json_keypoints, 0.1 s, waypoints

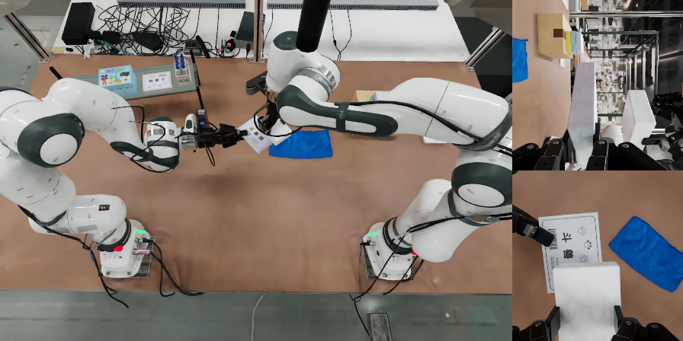R 308 -53 365, 0 0 -100, 60 -80 0, 59. L 332 54 270, 9 -100 2, 1 2 100, 25. Camera -204 25 1159, 40 -2 -91, 1 -100 2
{"right": {"points": [308.3, -53.3, 484.9, 284.2, -21.5, 365.0, 331.5, -84.9, 364.8]}, "left": {"points": [321.9, 174.0, 268.2, 332.4, 54.9, 292.4, 332.0, 54.1, 247.9]}}

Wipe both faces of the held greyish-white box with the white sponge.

{"right": {"points": [305.3, -37.7, 520.9, 296.7, -20.2, 400.8, 313.2, -56.6, 400.9]}, "left": {"points": [320.7, 175.3, 263.7, 336.6, 56.3, 273.0, 326.3, 55.3, 255.8]}}
